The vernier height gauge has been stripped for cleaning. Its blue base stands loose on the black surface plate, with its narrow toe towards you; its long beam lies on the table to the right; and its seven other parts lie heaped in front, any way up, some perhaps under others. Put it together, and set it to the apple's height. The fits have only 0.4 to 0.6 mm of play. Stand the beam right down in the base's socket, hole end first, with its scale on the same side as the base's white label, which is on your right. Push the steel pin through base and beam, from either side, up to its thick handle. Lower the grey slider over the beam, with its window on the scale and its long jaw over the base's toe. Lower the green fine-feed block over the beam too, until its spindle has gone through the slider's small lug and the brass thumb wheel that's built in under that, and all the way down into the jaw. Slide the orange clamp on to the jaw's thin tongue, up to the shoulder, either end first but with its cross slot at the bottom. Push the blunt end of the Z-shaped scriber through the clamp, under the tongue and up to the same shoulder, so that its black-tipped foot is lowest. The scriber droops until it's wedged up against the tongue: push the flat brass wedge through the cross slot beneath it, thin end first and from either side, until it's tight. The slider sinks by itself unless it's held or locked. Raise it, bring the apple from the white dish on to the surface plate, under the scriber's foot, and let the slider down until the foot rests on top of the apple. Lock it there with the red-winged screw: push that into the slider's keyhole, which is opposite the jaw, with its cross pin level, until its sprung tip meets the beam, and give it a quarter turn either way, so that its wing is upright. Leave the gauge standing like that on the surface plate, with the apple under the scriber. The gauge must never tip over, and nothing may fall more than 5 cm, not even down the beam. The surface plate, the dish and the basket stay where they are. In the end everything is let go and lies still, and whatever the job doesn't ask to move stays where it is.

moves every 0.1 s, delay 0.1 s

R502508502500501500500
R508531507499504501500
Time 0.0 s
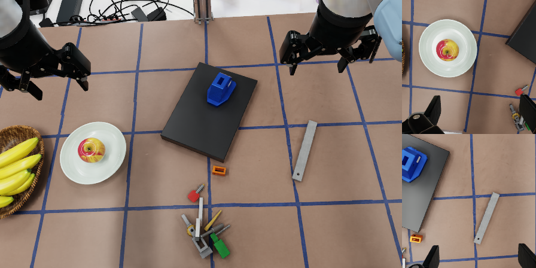C565 R550618339505600506600496499089 L426615327504600499598496518089

R516563511499509501500
R526599513498515502500
R534629508497519503500
R529608504498516503500
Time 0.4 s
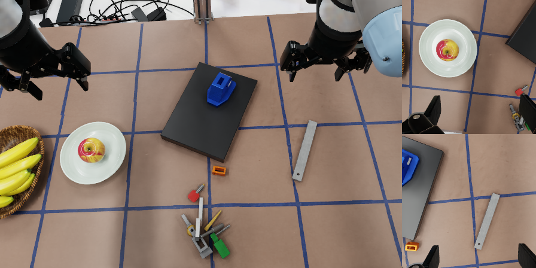C565 R553630342504600505600496493089 L426615327504600499598496518089

R532619493497518503500
R533622481497519503500
R526597482498515502500
R525597474498516502500
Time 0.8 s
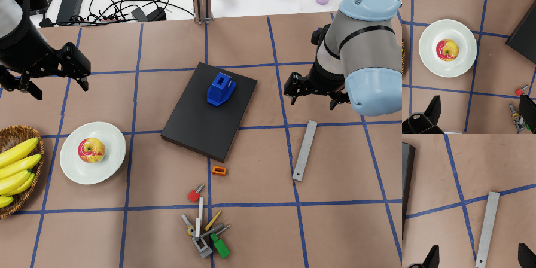C565 R561659341502600502598498478089 L426615327504600499598496518089

R522586470498515502500
R518571472498513502500
R512550479499509502500
R507530486499506501500
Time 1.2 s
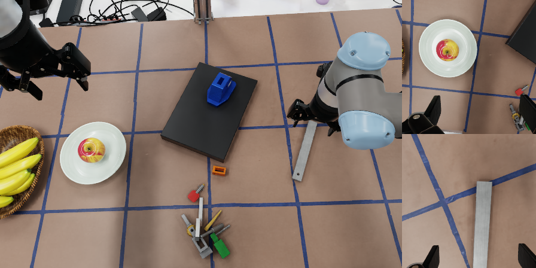C565 R567682334501600500594500465089 L426615327504600499598496518089

R504516493
R502508496
R501504498
R501502499
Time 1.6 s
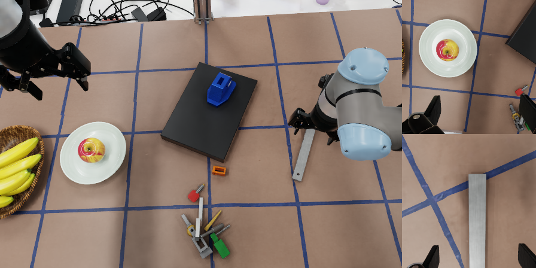C565 R567686333500600500593500463089 L426615327504600499598496518089

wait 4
R500500501
R500502503497499501500
R501505505493499502500
R501507508488499504500
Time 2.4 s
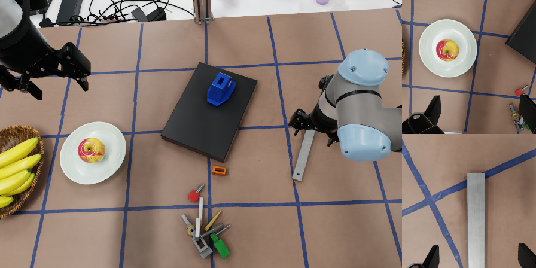C565 R568686332500600499593500463089 L426615327504600499598496518089

R502509511483498505500
R503511512478498507500
R504511513474498509500
R504511513471499510500
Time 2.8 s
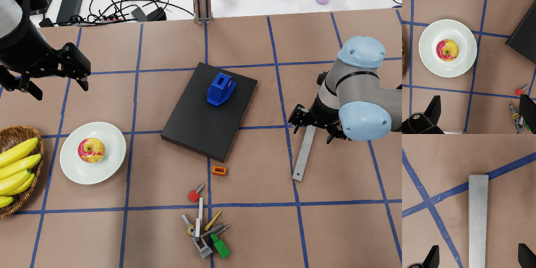C565 R568689335495598483593498464089 L426615327504600499598496518089

R504509512469499511500
R504506511468500512500
R505504509468500513500
R505501508468501514500
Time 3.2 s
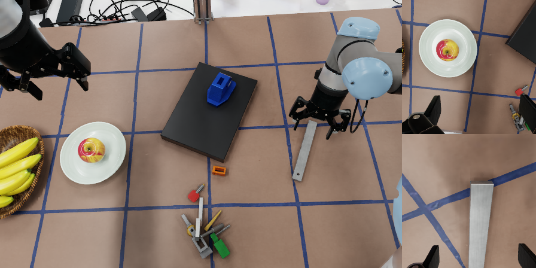C565 R569691337488592461594497465089 L426615327504600499598496518089

R504498507469502514500
R504495506471502513500
R503493505474502512500
R503493504477502511500
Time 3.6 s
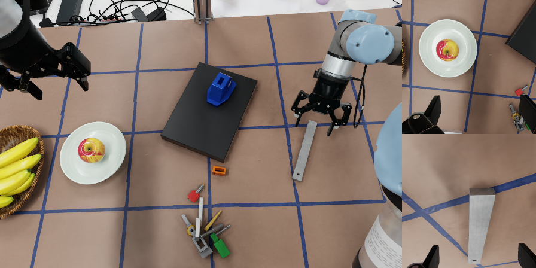C565 R570691339478577439594499465089 L426615327504600499598496518089

R503493504481502509500
R502494503486502507500
R501496502491501504500
R501497501495501502500
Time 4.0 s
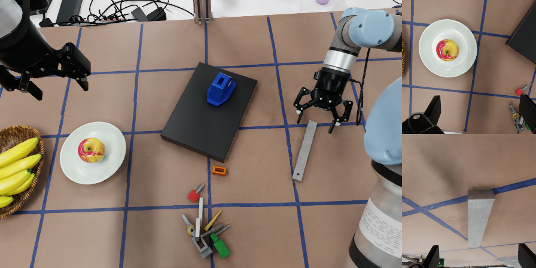C565 R571690340471562427593500463089 L426615327504600499598496518089

hold
hold
hold
hold
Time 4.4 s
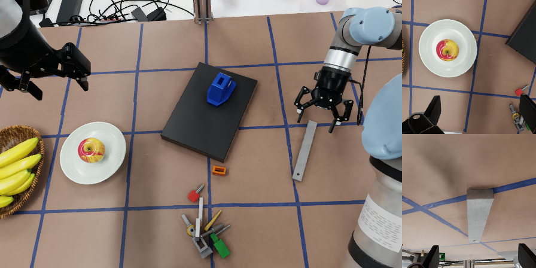C565 R571689340471561426593500463089 L426615327504600499598496518089

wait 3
R500501500501499500500
R499502500504499499500
R499503499507499497500
R498504498512498495500
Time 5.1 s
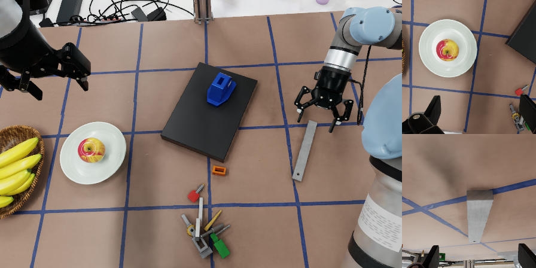C565 R571690340471562427593500463089 L426615327504600499598496518089

R497504497517498492500
R497504496521498490500
R496504495525498488500
R496503494528498487500
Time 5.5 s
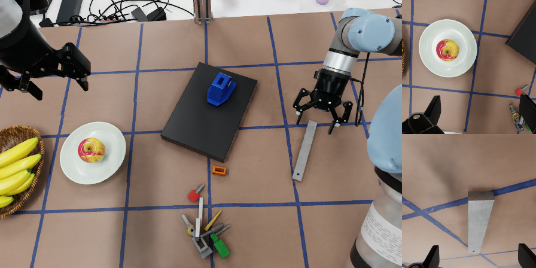C565 R570691340476573436593499464089 L426615327504600499598496518089

R495500493530498487500
R495498492532499487500
R495494491532499487500
R495491490533500487500
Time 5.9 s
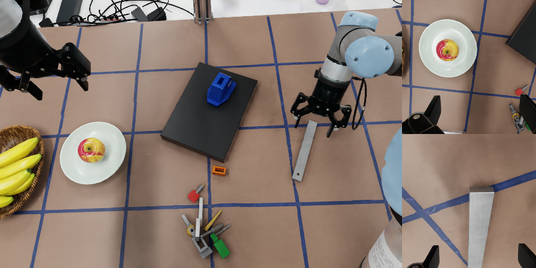C565 R570692338485587454594498465089 L426615327504600499598496518089

R495489488532500488500
R495487487530501489500
R496486486528501491500
R496486487524501492500
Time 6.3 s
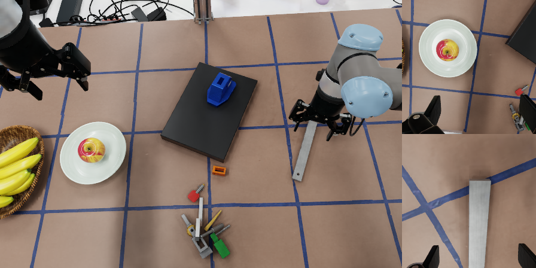C565 R569690336494598479593498464089 L426615327504600499598496518089

R497488488520501494500
R497490491515501495500
R498493493510501497500
R499496496506500498500
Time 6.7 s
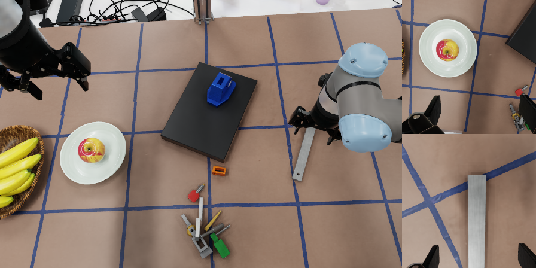C565 R568687333499600496593500463089 L426615327504600499598496518089

R499497497
R499498498
hold
hold
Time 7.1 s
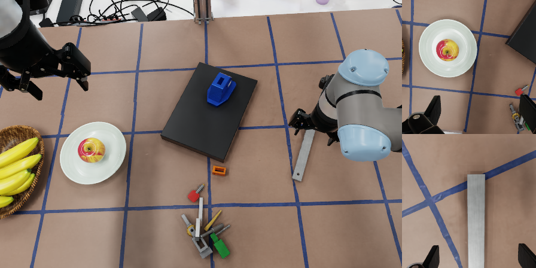C565 R568686333500600500593500463089 L426615327504600499598496518089

hold
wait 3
R501501501498500501500
R501503503496500501500
R502505506492500503500
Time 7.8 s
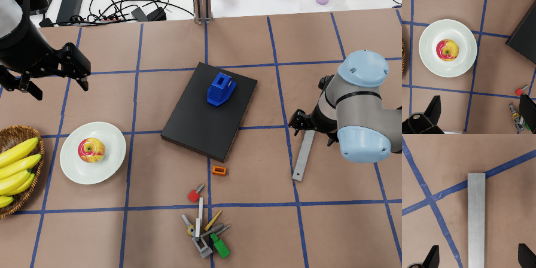C565 R568686332500600500593500463089 L426615327504600499598496518089

R503509509487500504500
R503511511483499505500
R504513512478499507500
R504513512475499508500
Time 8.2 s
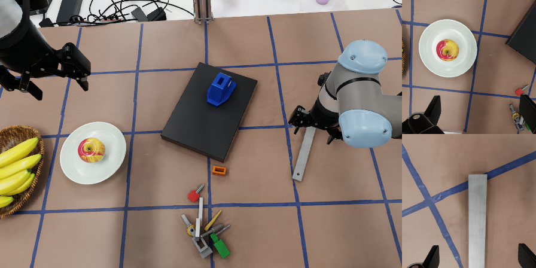C565 R568688334497599488593499464089 L426615327504600499598496518089

R504512512471499510500
R505511512469500511500
R505508511468500513500
R505505509467501513500
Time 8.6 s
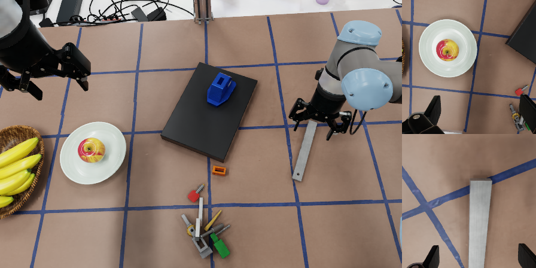C565 R569691337490593465594497465089 L426615327504600499598496518089

R505502508468501514500
R504500507469502514500
R504497506471502513500
R504496505474502512500
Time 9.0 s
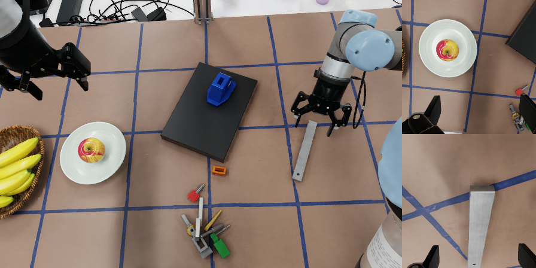C565 R570691339481581444594498465089 L426615327504600499598496518089

R504495504477502511500
R503495503481502509500
R502496503486502506500
R502498502491502504500
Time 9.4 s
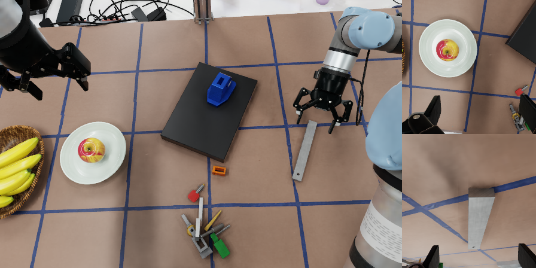C565 R570690340473566430593500464089 L426615327504600499598496518089

R501499501495501502500
hold
hold
hold
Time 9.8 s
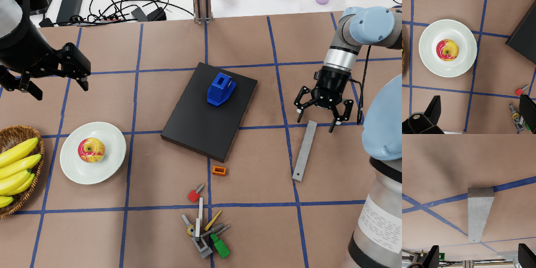C565 R571689340471561426593500463089 L426615327504600499598496518089

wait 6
R500501500
R500502500503500499500
R499503499507499497500
R498504498512499495500
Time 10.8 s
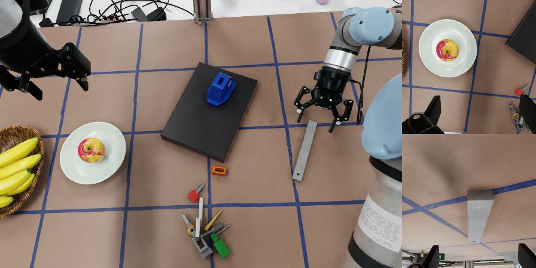C565 R571690340471561427593500463089 L426615327504600499598496518089

R498503497517498492500
R497504496521498490500
R496503495524498488500
R496502495528498487500
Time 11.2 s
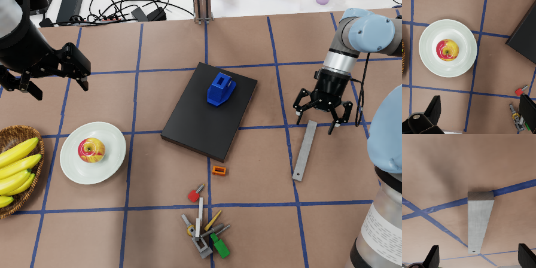C565 R571691340475572435593499464089 L426615327504600499598496518089

R495500494530498487500
R495497493532499486500
R495494491533499487500
R495491490533500487500
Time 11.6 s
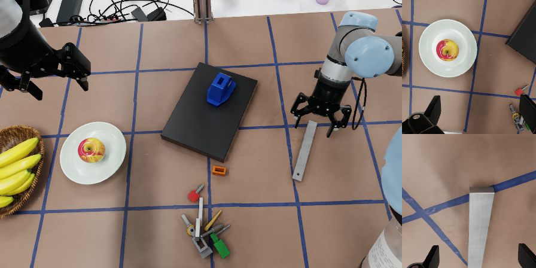C565 R569692338486589457594498465089 L426615327504600499598496518089

R495488488532501488500
R496487487530501489500
R496486487528501490500
R496486487524501492500
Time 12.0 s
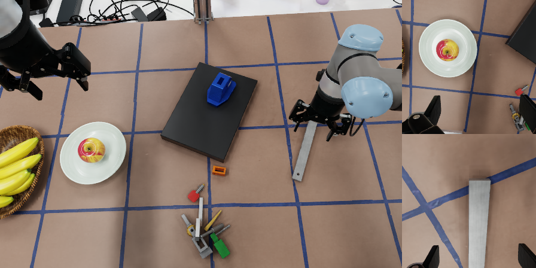C565 R569689335495598482593498464089 L426615327504600499598496518089

R497487488520501494500
R497489491515501496500
R498493494510501497500
R499495496506500498500
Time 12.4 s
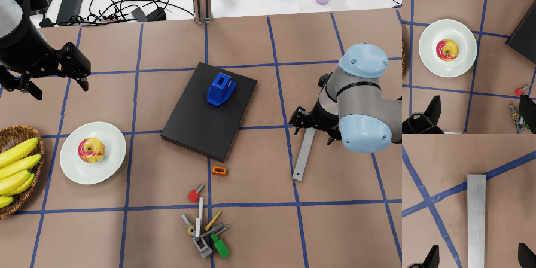C565 R568687333499600496593500463089 L426615327504600499598496518089

R499497498
R499498499
hold
hold
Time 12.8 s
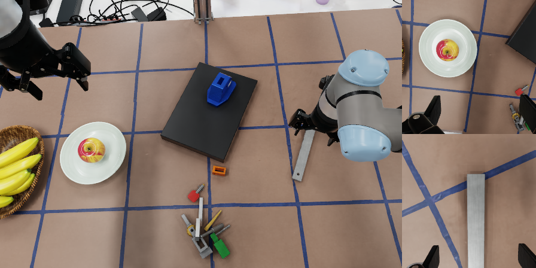C565 R568686332500600500593500463089 L426615327504600499598496518089

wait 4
R501501501498500501500
R501502502496500501500
R502505505492500503500
R503508508487500504500
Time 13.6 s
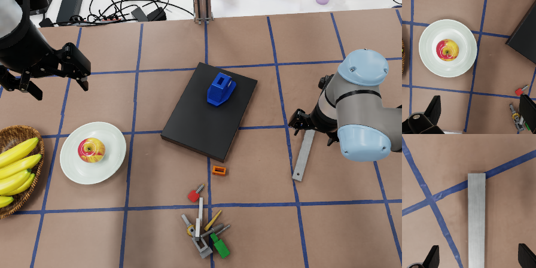C565 R568686332500600499593500463089 L426615327504600499598496518089

R503511510483499505500
R504512512478499507500
R504513513475499509500
R504512513471499510500
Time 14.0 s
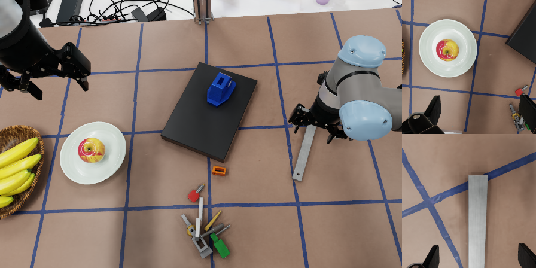C565 R568688335496599486593498464089 L426615327504600499598496518089

R504511512469499511500
R505509510468500512500
R505506509467500513500
R505503508468501514500
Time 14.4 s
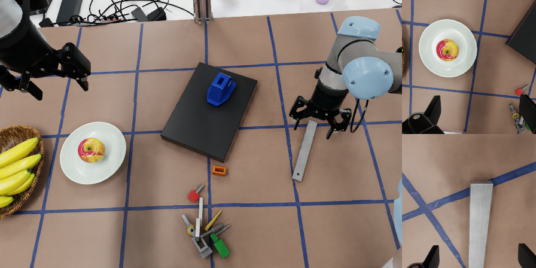C565 R569691338487590458594497465089 L426615327504600499598496518089

R505500507469502514500
R504497506471502513500
R504495505474502512500
R503495504477502511500
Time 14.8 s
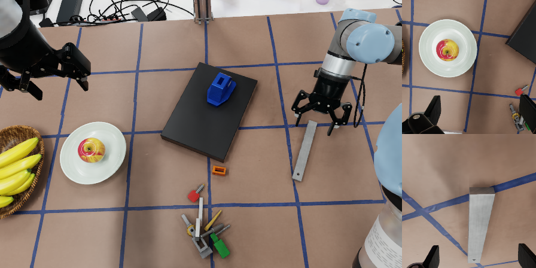C565 R570691339479577439594498465089 L426615327504600499598496518089

R503495503481502509500
R502496502486502507500
R502498502491501504500
R501500501495501503500
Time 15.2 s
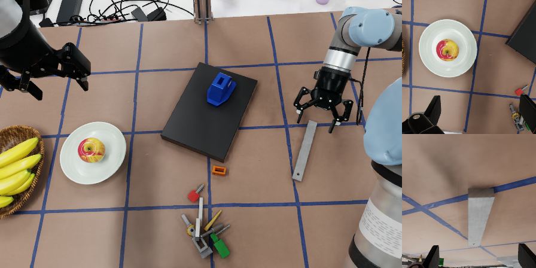C565 R571689340472564428593500464089 L426615327504600499598496518089

hold
hold
hold
hold
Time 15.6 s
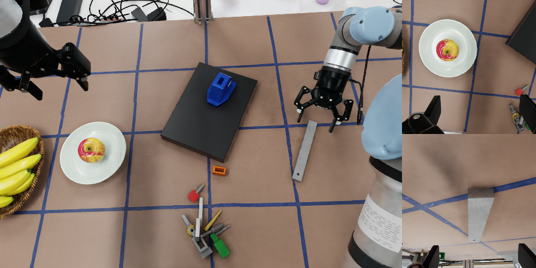C565 R571689340471561426593500463089 L426615327504600499598496518089

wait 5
R500500500501500499500
R500501499503500498500
R499502498507499496500
R499502498512499494500
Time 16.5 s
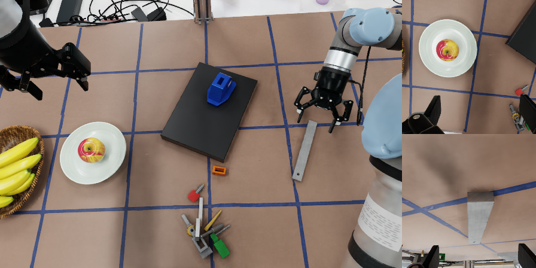C565 R571690340471562427593500463089 L426615327504600499598496518089

R497503497516498492500
R497504497521498490500
R496504496524498489500
R496502495528498487500
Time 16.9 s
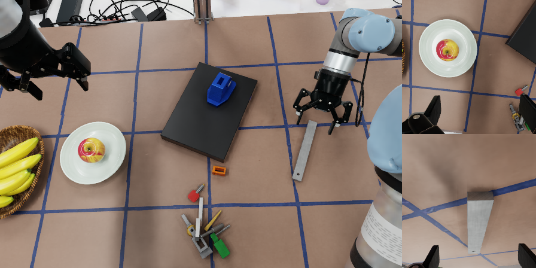C565 R570691339476573436593499464089 L426615327504600499598496518089

R496500494530498487500
R495497493532499486500
R495494491533499487500
R495491490533500487500
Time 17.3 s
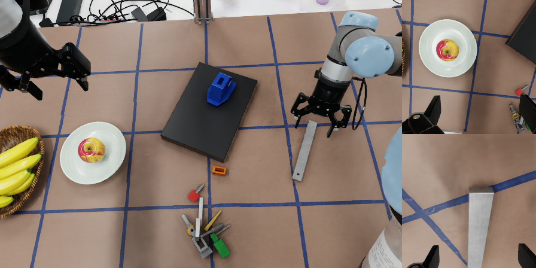C565 R570692338485587454594498465089 L426615327504600499598496518089

R495488488532500488500
R495487487530501489500
R496486487528501491500
R496486488524501492500
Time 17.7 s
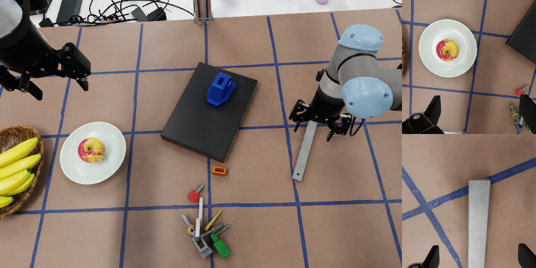C565 R569689335495598482593498464089 L426615327504600499598496518089

R497487489520501494500
R497490491515501495500
R498493494510501497500
R499495496506500498500
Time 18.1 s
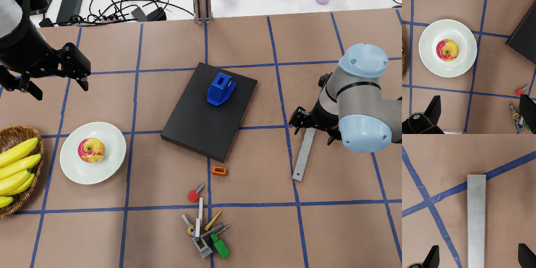C565 R568687333499600496593500463089 L426615327504600499598496518089

R499497498
R499498499
hold
hold
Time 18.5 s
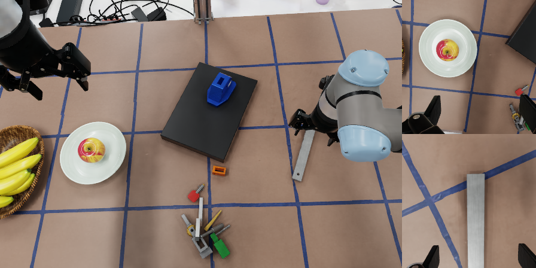C565 R568686332500600500593500463089 L426615327504600499598496518089

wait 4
R501501501498500501500
R501502503496500501500
R502505506492500503500
R503508508487500504500
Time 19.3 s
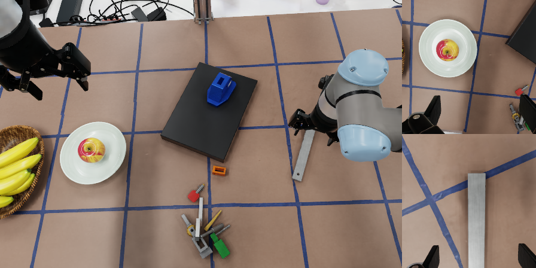C565 R568686333500600498593500463089 L426615327504600499598496518089

R503511510483499505500
R504512512478499507500
R504513512475499509500
R504512512471499510500
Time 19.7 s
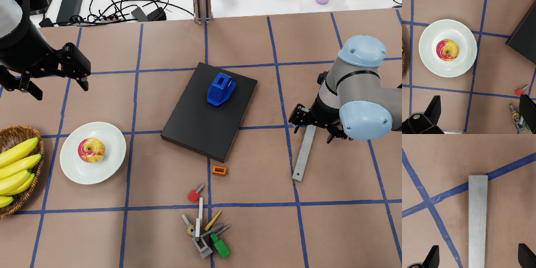C565 R568689335495598483593498464089 L426615327504600499598496518089

R505511511469500511500
R505508510468500512500
R505506509467501513500
R505503508468501514500
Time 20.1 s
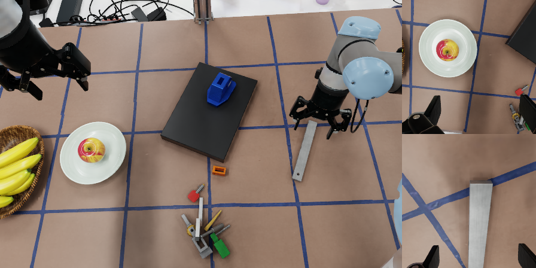C565 R569691337488592462594497465089 L426615327504600499598496518089

R504500507469502514500
R504497506471502513500
R504496505474502512500
R503495504477502511500
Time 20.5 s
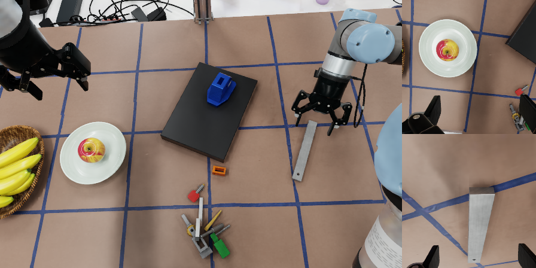C565 R570691339478577439594499465089 L426615327504600499598496518089

R503495503481502509500
R502496503486502507500
R502498502491501504500
R501500501495501502500
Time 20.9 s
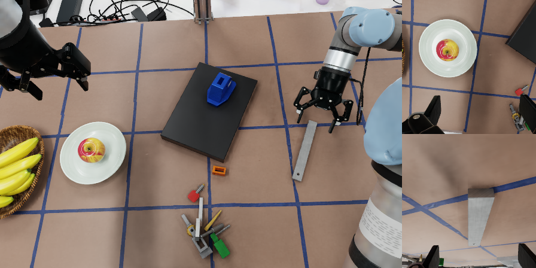C565 R571689340472564428593500464089 L426615327504600499598496518089

hold
hold
hold
hold
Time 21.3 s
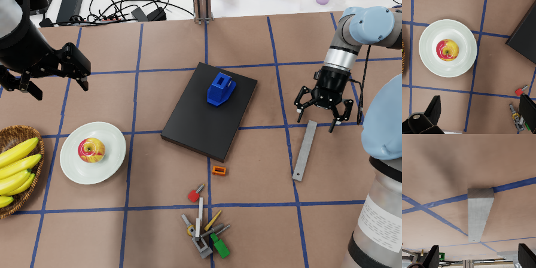C565 R571689340471561426593500463089 L426615327504600499598496518089

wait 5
R500501499503499499500
R499502498507499497500
R499503498512498495500
R498503497517498492500
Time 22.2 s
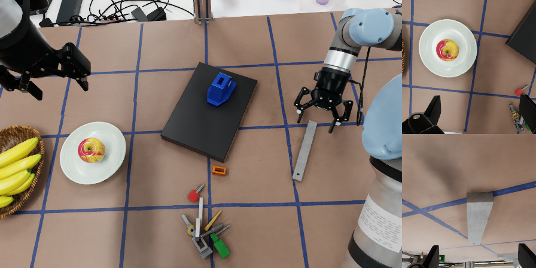C565 R571690340472563428593500463089 L426615327504600499598496518089

R497504497521498490500
R496503496525498489500
R496502495528498487500
R495500494530498487500
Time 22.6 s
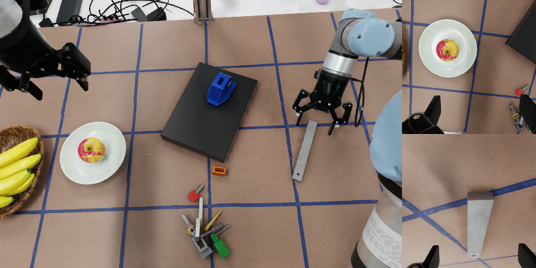C565 R570692339477575438593499464089 L426615327504600499598496518089

R495497492532499486500
R495494491533499487500
R495491490533500487500
R495488488532500488500
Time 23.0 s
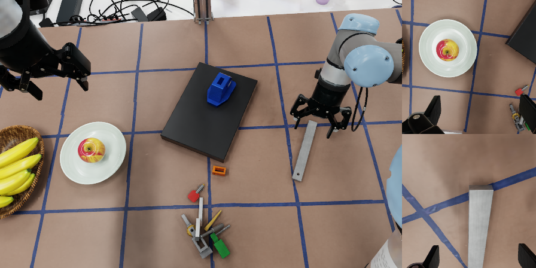C565 R569692338488592463594498465089 L426615327504600499598496518089

R495486487530501489500
R496485487528501490500
R496485487524501492500
R497487489520501494500
